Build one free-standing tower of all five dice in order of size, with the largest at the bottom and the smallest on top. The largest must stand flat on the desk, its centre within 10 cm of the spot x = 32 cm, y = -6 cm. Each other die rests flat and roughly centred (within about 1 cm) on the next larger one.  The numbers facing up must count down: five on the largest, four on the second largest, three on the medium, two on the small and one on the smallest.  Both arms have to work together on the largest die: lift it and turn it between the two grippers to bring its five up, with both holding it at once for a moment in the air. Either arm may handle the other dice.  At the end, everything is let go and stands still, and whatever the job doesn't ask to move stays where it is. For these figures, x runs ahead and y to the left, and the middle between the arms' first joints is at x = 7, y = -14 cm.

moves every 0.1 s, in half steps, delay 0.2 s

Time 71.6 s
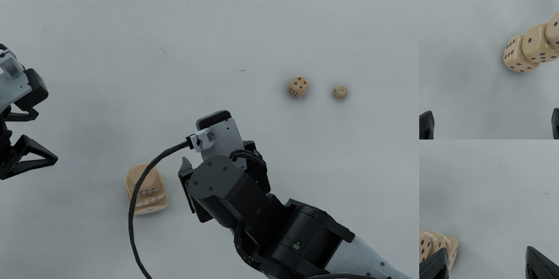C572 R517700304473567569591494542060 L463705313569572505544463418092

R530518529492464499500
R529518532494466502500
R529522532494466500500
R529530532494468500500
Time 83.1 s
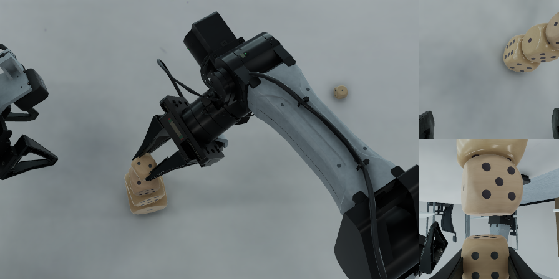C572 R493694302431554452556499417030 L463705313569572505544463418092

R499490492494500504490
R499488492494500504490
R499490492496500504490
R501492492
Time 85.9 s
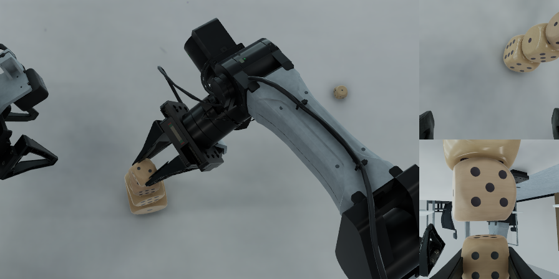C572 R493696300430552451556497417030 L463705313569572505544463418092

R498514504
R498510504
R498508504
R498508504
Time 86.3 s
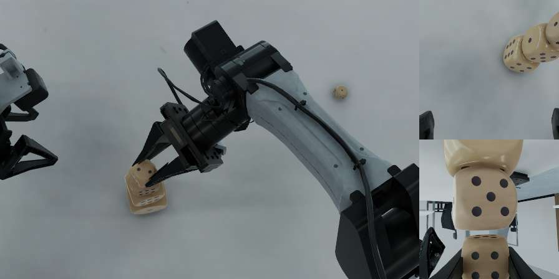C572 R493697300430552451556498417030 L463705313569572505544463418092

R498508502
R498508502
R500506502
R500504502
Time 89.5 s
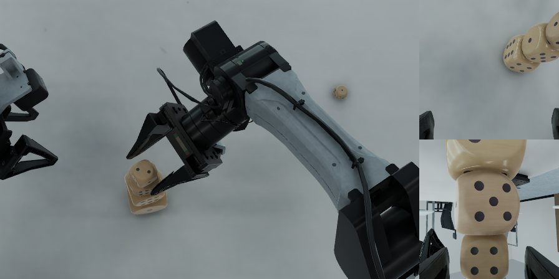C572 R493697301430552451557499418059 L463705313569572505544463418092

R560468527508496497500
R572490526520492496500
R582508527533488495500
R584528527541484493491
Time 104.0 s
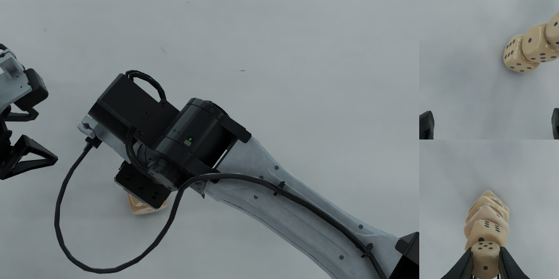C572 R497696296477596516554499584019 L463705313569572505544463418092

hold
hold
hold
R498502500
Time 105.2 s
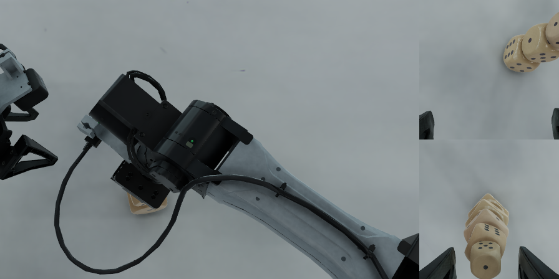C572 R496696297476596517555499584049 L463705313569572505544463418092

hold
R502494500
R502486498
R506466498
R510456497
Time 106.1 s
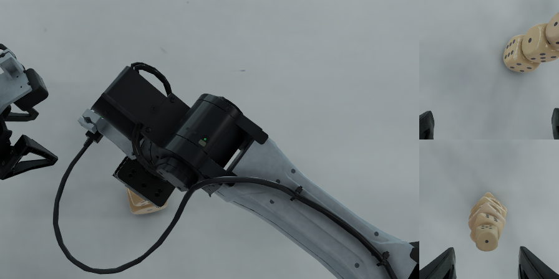C572 R498687296475595518555499584049 L463705313569572505544463418092

R577476534496522496500
R572470528500520498500
R555464518502514502500
R545462514504512504500
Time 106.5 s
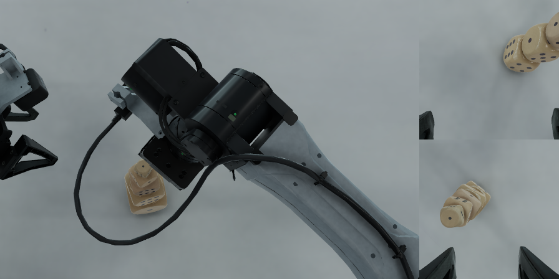C572 R507684301480596517563499578049 L463705313569572505544463418092

R539464513504510504500
R535470511504510504500
R531472511504508504500
R528474506504506502500
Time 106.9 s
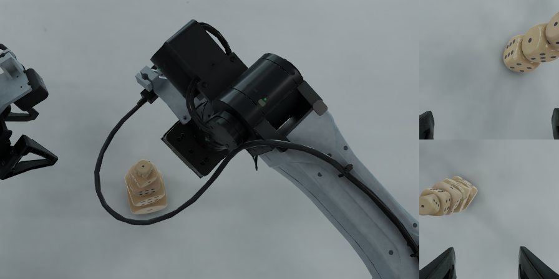C572 R513682304482597518568499573049 L463705313569572505544463418092

R522474506506506502500
R522474506506506504500
R522474506506506504500
R525474508506506504500
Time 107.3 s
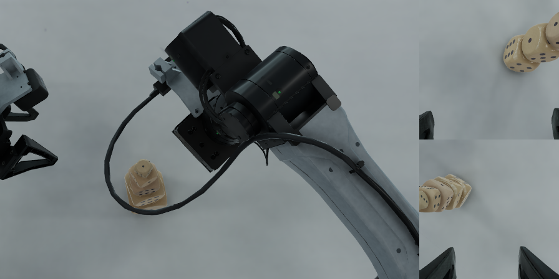C572 R516681305482597519570499571049 L463705313569572505544463418092

R520478504504504504500
R514480501504502502500
R510482501
R508482501506502502500
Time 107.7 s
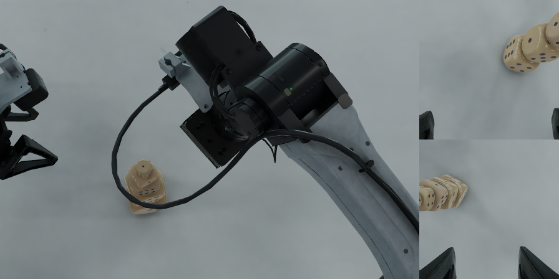C572 R518680306483597520572499570049 L463705313569572505544463418092

R506482500506500504500
R506482500506500504500
R506484500
R504490502
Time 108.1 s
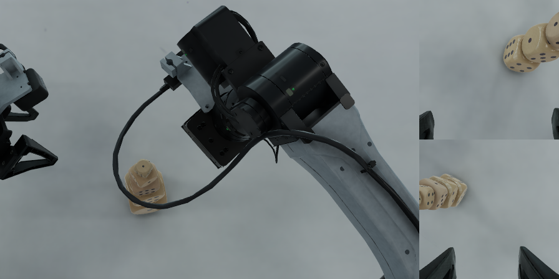C572 R518679306482596520572499569049 L463705313569572505544463418092

R500496504
R498502504
R498504504
R498504504
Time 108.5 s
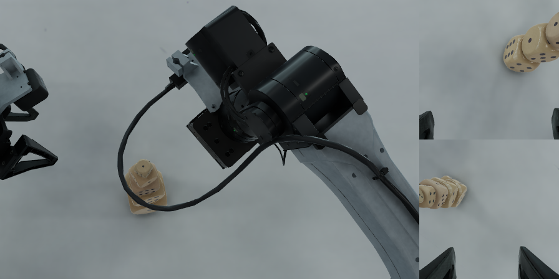C572 R519677306481596522572499569049 L463705313569572505544463418092

R498504502
R498504502
R500504500
R500504500
R500504500
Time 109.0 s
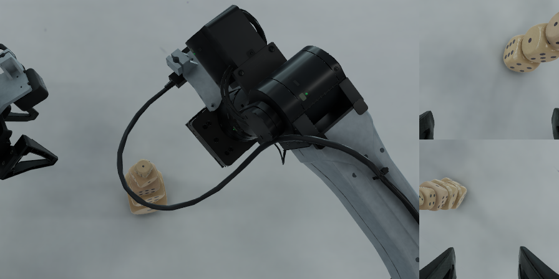C572 R519677306480595522572499569049 L463705313569572505544463418092

R500504500
R500504500
R500504500
hold
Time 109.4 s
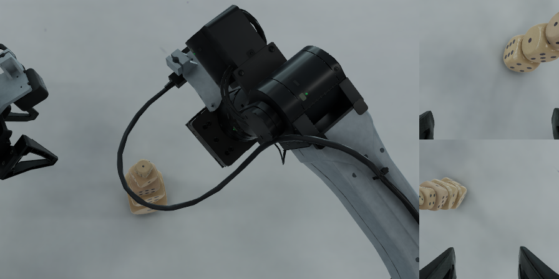C572 R519677306480595522572499569049 L463705313569572505544463418092

hold
hold
hold
hold
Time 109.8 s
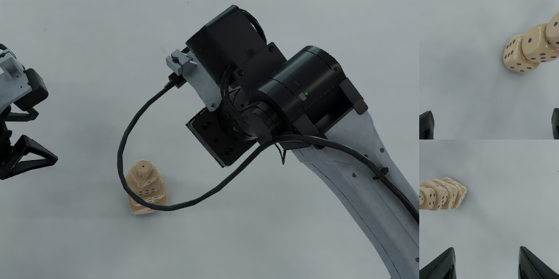C572 R519677306480595522572499569049 L463705313569572505544463418092

hold
hold
hold
hold
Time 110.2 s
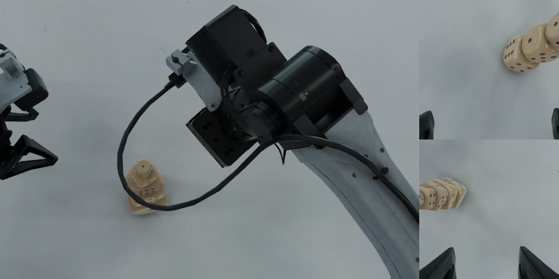C572 R519677306480595522572499569049 L463705313569572505544463418092

done
